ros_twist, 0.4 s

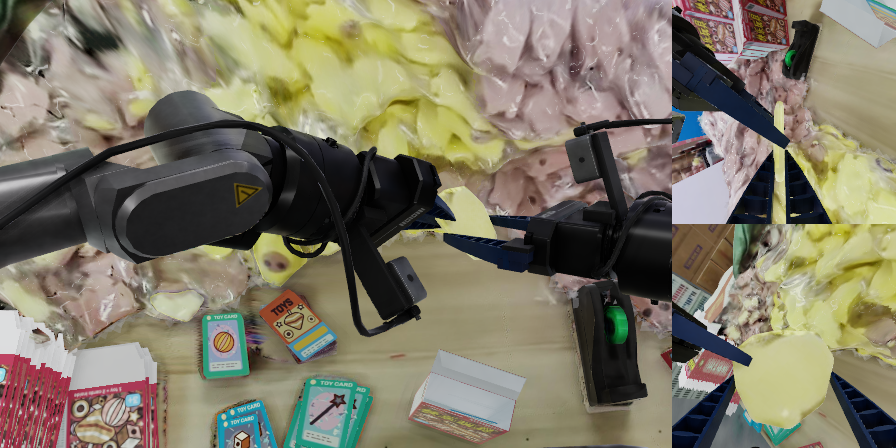R 405 -149 282, 40 77 -50, 47 -64 -60, 89. L 410 -107 310, 8 -77 -64, -19 62 -77, 8. Camera 137 14 906, 41 -2 -91, -4 -100 0

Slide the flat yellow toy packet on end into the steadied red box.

right_twist: {linear: {x: 0.002, y: 0.000, z: -0.001}, angular: {x: 0.02, y: -0.02, z: 0.00}}
right_gripper: {position: 0.101}
left_twist: {linear: {x: 0.000, y: 0.003, z: -0.002}, angular: {x: 0.00, y: 0.00, z: 0.00}}
left_gripper: {position: 0.000}
